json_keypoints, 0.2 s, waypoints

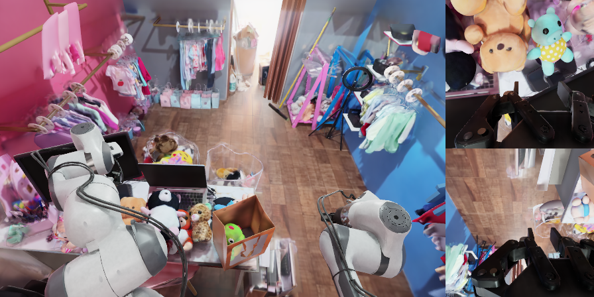R 348 -309 393, 46 -2 -89, 0 100 -2, 32. L 454 597 349, 7 13 -99, 0 99 13, 62. Camera -89 80 1163, 70 4 -71, 8 -100 2
{"right": {"points": [292.6, -307.3, 500.1, 347.6, -335.0, 393.9, 347.6, -283.3, 392.9]}, "left": {"points": [445.0, 582.3, 468.0, 453.9, 638.2, 354.5, 453.7, 556.5, 344.1]}}

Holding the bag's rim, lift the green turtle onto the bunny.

{"right": {"points": [292.6, -307.3, 500.1, 347.6, -335.0, 393.9, 347.5, -283.4, 392.9]}, "left": {"points": [428.3, 533.0, 477.0, 440.8, 590.7, 364.6, 429.3, 509.7, 352.2]}}
